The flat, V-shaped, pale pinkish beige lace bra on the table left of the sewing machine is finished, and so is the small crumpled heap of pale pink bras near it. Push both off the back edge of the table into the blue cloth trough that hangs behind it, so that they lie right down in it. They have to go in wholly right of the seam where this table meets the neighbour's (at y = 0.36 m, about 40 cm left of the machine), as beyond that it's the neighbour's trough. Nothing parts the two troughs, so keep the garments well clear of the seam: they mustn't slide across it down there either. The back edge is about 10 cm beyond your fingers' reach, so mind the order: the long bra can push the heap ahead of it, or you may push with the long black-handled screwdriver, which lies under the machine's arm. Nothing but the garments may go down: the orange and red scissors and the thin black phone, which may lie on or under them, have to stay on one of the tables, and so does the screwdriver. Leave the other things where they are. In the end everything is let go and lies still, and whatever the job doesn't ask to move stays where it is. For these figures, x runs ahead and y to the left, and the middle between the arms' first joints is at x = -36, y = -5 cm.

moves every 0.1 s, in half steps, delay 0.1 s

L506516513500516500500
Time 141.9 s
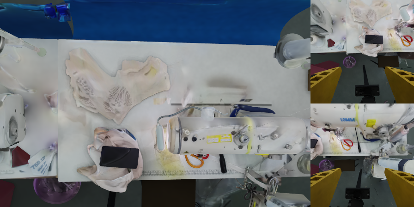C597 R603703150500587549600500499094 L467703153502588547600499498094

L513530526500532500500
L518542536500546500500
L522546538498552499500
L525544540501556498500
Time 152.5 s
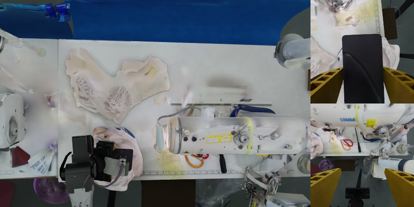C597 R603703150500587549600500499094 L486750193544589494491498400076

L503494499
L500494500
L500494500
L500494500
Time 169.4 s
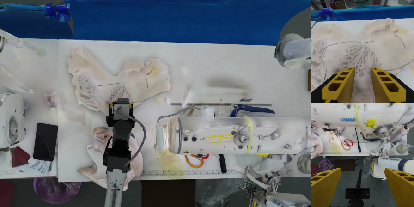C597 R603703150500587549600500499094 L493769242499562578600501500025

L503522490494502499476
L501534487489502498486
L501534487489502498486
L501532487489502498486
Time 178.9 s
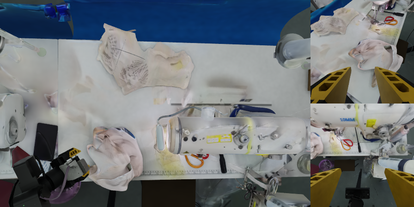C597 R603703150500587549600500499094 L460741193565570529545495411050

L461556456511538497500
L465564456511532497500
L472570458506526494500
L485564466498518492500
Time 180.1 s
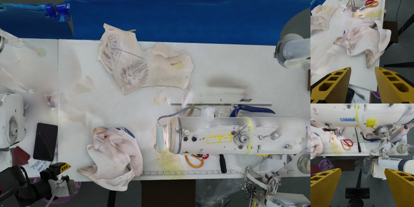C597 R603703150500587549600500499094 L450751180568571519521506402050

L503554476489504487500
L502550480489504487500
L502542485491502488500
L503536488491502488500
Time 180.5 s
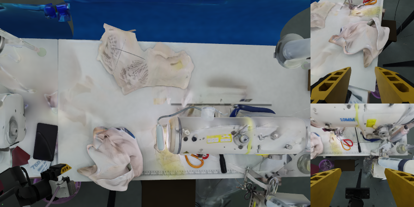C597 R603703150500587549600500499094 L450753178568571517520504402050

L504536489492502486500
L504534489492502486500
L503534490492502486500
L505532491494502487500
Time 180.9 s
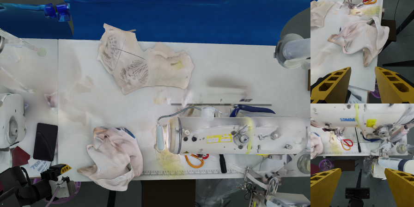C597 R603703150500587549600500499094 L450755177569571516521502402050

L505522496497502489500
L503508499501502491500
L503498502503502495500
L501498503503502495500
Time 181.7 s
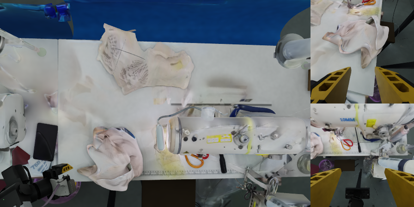C597 R603703150500587549600500499094 L450757177571569515521499402050

L508524498500500500500
L517546498499500497500
L522556499
L524550503
L522540502
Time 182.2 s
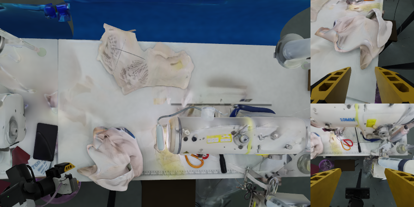C597 R603703150500587549600500499094 L451766176572568516522500402050

L524532503
L521526503
L519522504
L516514505
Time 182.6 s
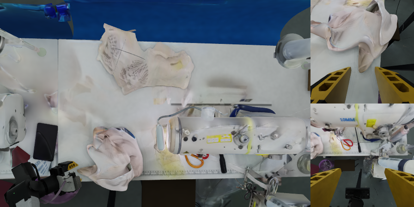C597 R603703150500587549600500499094 L453771175572568516522500402050

L515512506
L515514506
L515518506
L516518505
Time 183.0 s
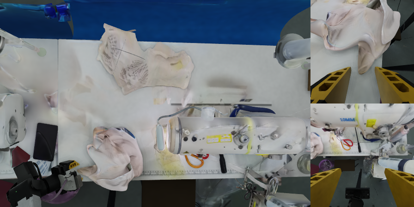C597 R603703150500587549600500499094 L453773176572568516522500402050

L514514504
L514508504
L511504504
L511502504
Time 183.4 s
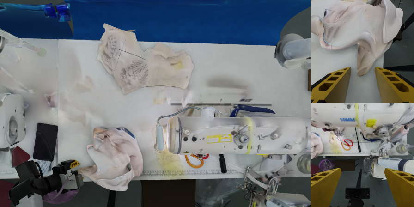C597 R603703150500587549600500499094 L454775176572567516522499402050

L511502504
L511502504
L511502504
L510502503
L504502500
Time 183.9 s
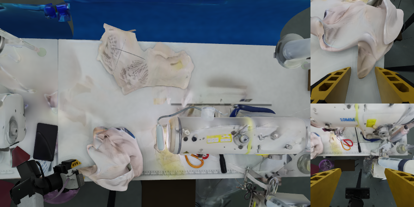C597 R603703150500587549600500499094 L455775176572567516522499402050

hold
hold
hold
L498502499500500500460
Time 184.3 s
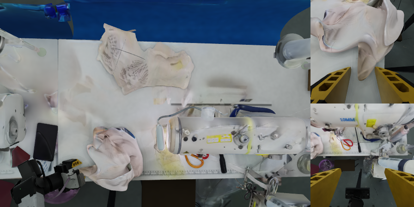C597 R603703150500587549600500499094 L455775176573567516522499402050

L498502499500500500460
L498502499500502500471
L498502499500502500489
hold
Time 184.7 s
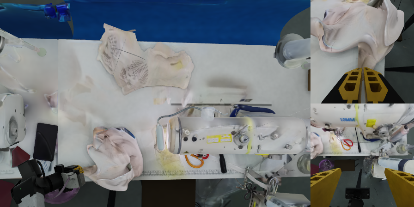C597 R603703150500587549600500499094 L456775176573567516522499402000

hold
hold
L508500502499486502500
L518498506501472503500
L528496503497460501500
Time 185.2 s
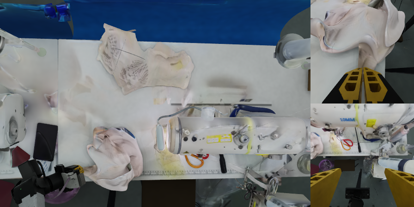C597 R603703150500587549600500499094 L456775177572566522527502404000

L538494499491454499500
L544494496486452496500
L545494491482450492500
L542494492480446491500
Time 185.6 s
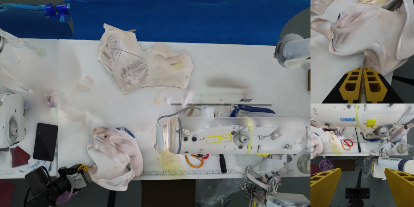C597 R603703150500587549600500499094 L461775179564566539547508412000

L539492493480446491500
L544492496480444491500
L547492500482444492500
L548492505484442491500
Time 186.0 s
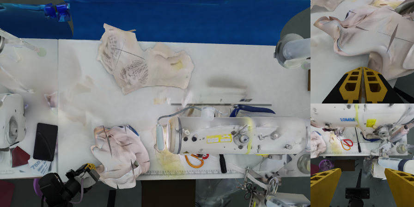C597 R603703150500587549600500499094 L468775181554566552566506425000

L549492511484440491500
L544494512486442492500
L535494511488446493500
L523494509490452494500
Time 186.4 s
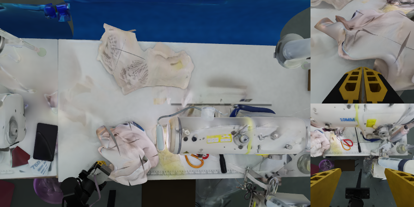C597 R603703150500587549600500499094 L478775184542567561581503441000

L507494504491464495500
L505494503495470497500
L506494501498474499500
L511492502498476499500
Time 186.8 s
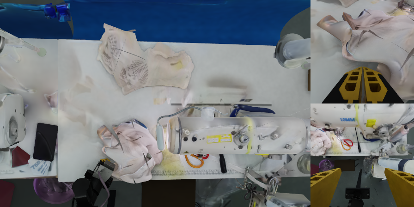C597 R603703150500587549600500499094 L480775186534568565588501453000

L510494499498476499500
L510494499498478499500
L513494498498478499500
L509494496498482499500
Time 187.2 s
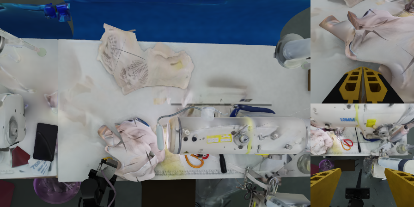C597 R603703150500587549600500499094 L483775187528569567592501461000

L504494493498486499500
L500494493498490499500
L501494491501494498500
L501494491
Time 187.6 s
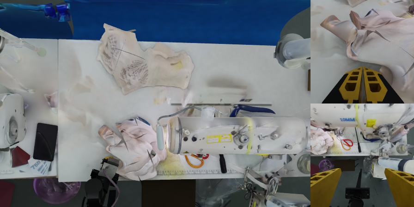C597 R603703150500587549600500499094 L483775187525569568594500465000

L501494491
L501494491
L500494496
L501494498
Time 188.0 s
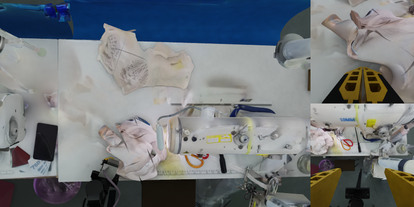C597 R603703150500587549600500499094 L483775186525569568594500466000

L499494502
L499494502
L501494503
L499494502
L499494502
L498494503
L500494504
L500494504
L492458498498496503500
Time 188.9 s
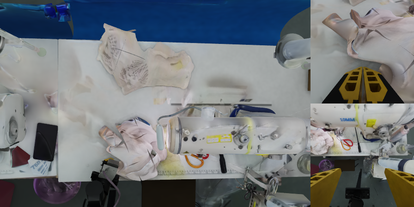C597 R603703150500587549600500499094 L483775186524569568594500467000

L486420492494490503500
L502396480498480503540
L522386483507472504540
L541416471507468504528
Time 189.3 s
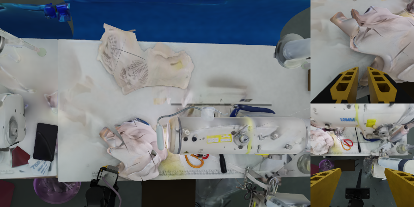C597 R603703150500587549600500499094 L485765177519576563596499472039

L541450462503464502506
L537480452499460502500
L516500461497466501500
L519506465497466501500
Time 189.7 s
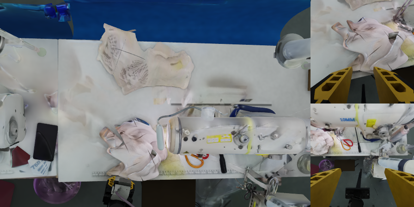C597 R603703150500587549600500499094 L495758169511575565598500483045

L524510463497464501500
L536512459497466501500
L520506474500468500500
L510508483502470501500
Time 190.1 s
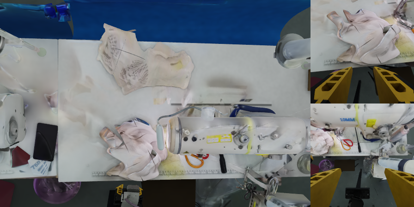C597 R603703150500587549600500499094 L502760162503578563600501493045

L509510489502474501500
L513514489502478501500
L510518492499480502500
L507520492499482502500
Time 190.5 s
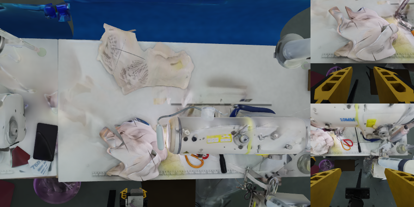C597 R603703150500587549600500499094 L505761159498577564600501502045

L506518494499484502500
L506516497499486502500
L506518497498488503500
L506516497498488503500
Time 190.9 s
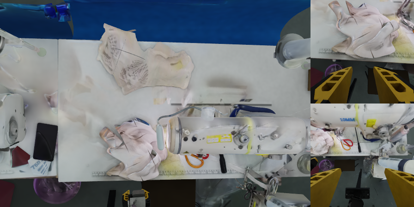C597 R603703150500587549600500499094 L507763157495578563600501507045

L506510501498490503500
L503506506501492503500
L503500511502494501500
L504498514
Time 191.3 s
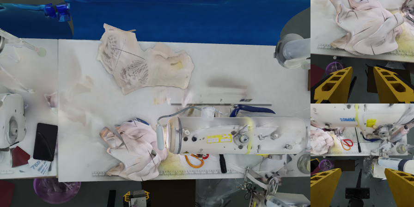C597 R603703150500587549600500499094 L507764156493579561600501509045

L505498512
L505498512
L505494512
L505492512
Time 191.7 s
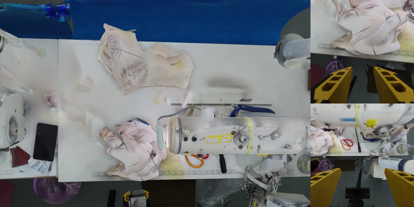C597 R603703150500587549600500499094 L507765156492579561599502511045

L504492509
L504496505
L502498504
hold
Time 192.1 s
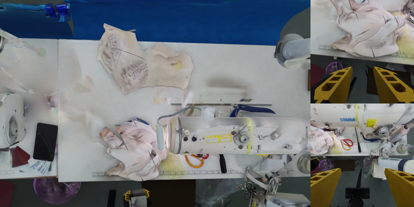C597 R603703150500587549600500499094 L507764157491578562599502511045

hold
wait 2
L509524512500496500500
L515548525500494500500
L506550545499494502500
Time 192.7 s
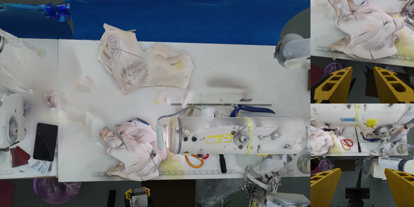C597 R603703150500587549600500499094 L509767160492577563599501512045

L491534559500496504500
L482510578
L475502585502500504500
L482504554
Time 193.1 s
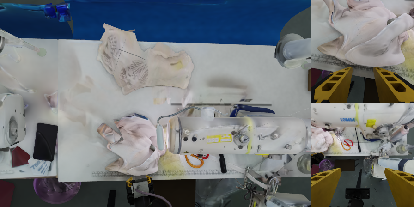C597 R603703150500587549600500499094 L508770172488576564599501517045

L484506551499506502500
L483508560497506501500
L485506549497506501500
L485506554497506501500
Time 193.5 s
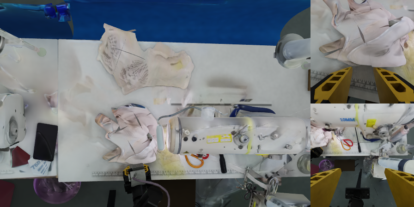C597 R603703150500587549600500499094 L506771182487575565599502517045

L487506562499508502500
L488506551500506500500
L487506553500508500500
L490508561500512500500
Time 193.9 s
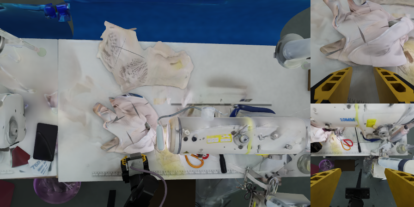C597 R603703150500587549600500499094 L505771191488574567599502516045

L487506578503514499500
L486506580503516502500
L488508579503518502500
L492508581503518502500
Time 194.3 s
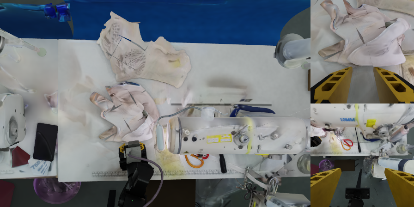C597 R603703150500587549600500499094 L503770205491571570599501512045

L491508574503518502500
L493508563503516502500
L496508551502516501500
L498508531500512500500
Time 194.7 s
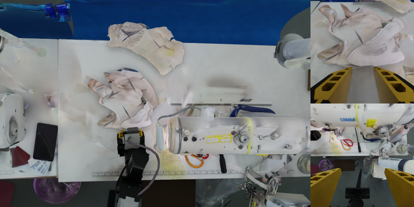C597 R603703150500587549600500499094 L502771216493568573600502507045

L496508526500512500500
L495508525500510500500
L494508526500510500500
L493508524498508499500
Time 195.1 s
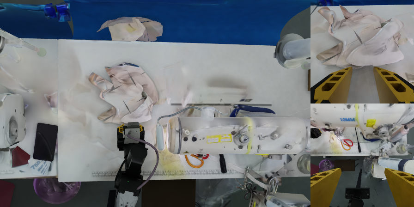C597 R603703150500587549600500499094 L502771221495567574600502504045

L494506522499508497500
L495506520499508497500
L493510517498508499500
L493512517498508499500
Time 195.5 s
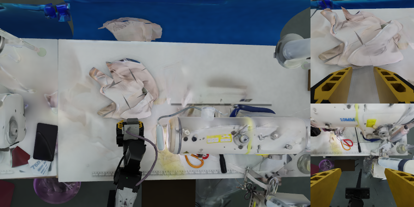C597 R603703150500587549600500499094 L501770224496566575600502504045

L494512510497508501500
L494512506497506501500
L496510502497506498500
L495510501497506498500
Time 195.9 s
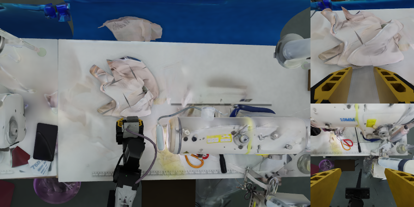C597 R603703150500587549600500499094 L501771225497565576600502503045

L495510501497506498500
L496510500
L496508500
L498506499
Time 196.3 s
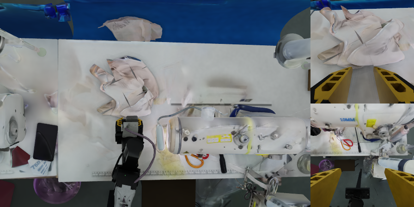C597 R603703150500587549600500499094 L500771226498566575600501501045

L500504500
hold
hold
hold
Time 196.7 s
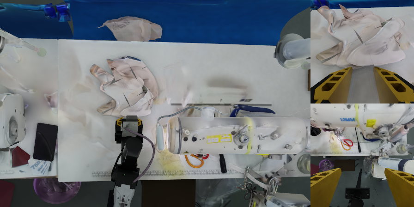C597 R603703150500587549600500499094 L501772226500566575600501500045

hold
hold
hold
hold
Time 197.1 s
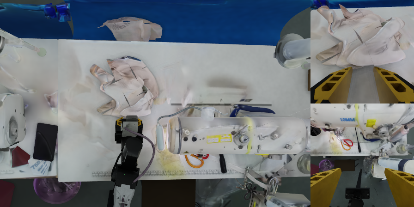C597 R603703150500587549600500499094 L501772226500566575600501500045

hold
hold
hold
hold
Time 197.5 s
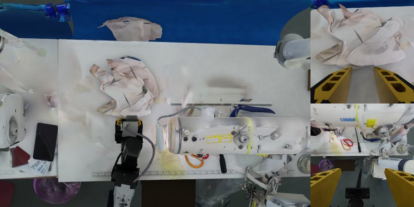C597 R603703150500587549600500499094 L501772226499566575600501500045

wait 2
L497500528507500500500
L495500560512504500500
L494500554512504500500
L492498560513506501500
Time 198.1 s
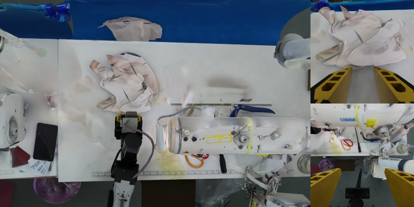C597 R603703150500587549600500499094 L499772232500564577600501500045

L496494570516506500500
L501494561516506500500
L499496560516508500500
L499498569516508500500
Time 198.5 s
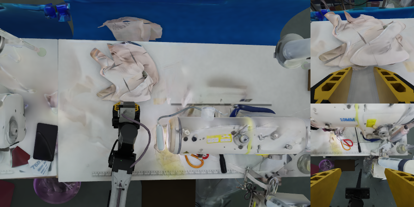C597 R603703150500587549600500499094 L498772242501558582600501498045

L500496558513508501500
L499498557519508500500
L501496566524510498500
L501498577529512498500
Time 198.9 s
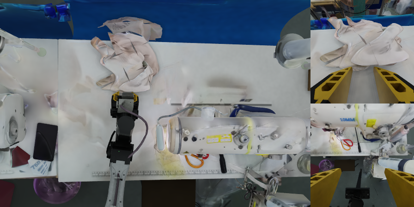C597 R603703150500587549600500499094 L498771254504548588600500495045

L500504572526512499500
L501506549517510498500
L506502541514510499500
L509494540517510498500
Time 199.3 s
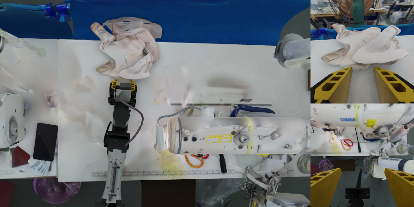C597 R603703150500587549600500499094 L496773264508538592600500492045

L507494539517508498500
L506500522512506500500
L503504518509506501500
L505498519509506501500
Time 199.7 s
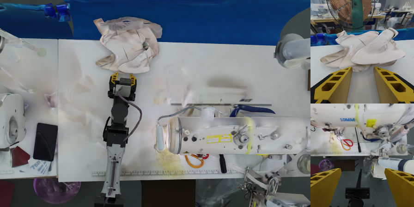C597 R603703150500587549600500499094 L496773269510531594599500489045

L504496521509506501500
L504502516506504501500
L503506515504504500500
L504508514504504500500
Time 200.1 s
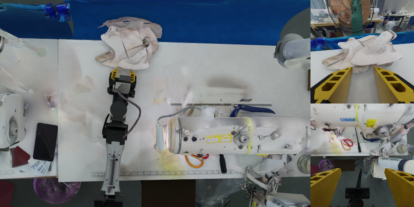C597 R603703150500587549600500499094 L496771273512526596599500488045

L504508514505504499500
L502508508
L502508504
L504506500
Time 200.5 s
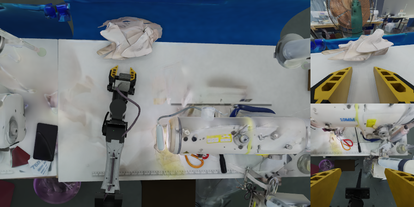C597 R603703150500587549600500499094 L496772275512524596599500487045

L504502500
L504504500
L505506499
L504508498
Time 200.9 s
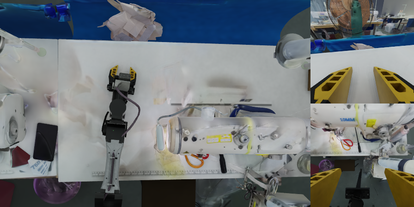C597 R603703150500587549600500499094 L496771275513523596599500487045

L504510498
L502514497
L501508498
hold
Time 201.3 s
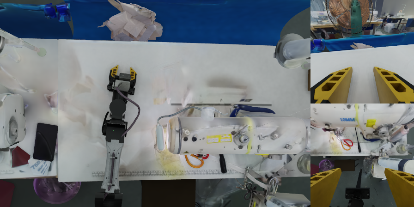C597 R603703150500587549600500499094 L497773275513524596599500486045

hold
hold
L500468496499500502500
L498438487496500502500
L496410479495500501500
